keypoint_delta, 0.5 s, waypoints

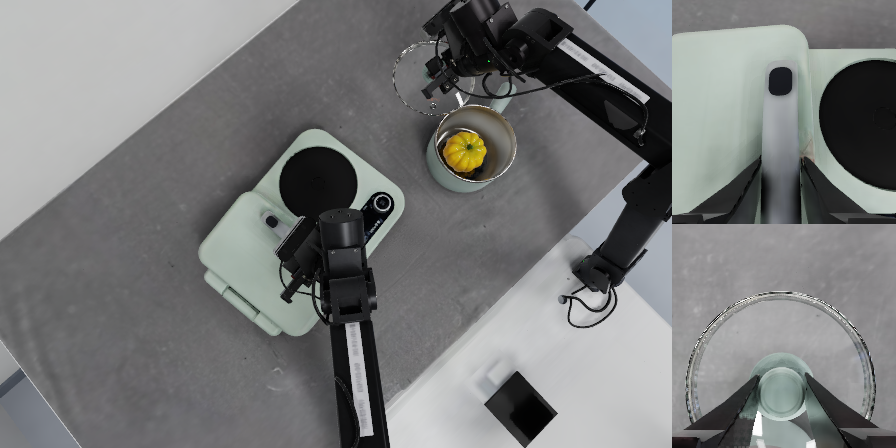R 191 756 419, -29 90 32, 74 0 67, 30. L -59 777 96, -46 81 37, 63 -1 78, 23. Camera 909, 0 99 17, 100 0 0

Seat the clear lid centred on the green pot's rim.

R534479455518499519473499480 L506515507484503475514501512
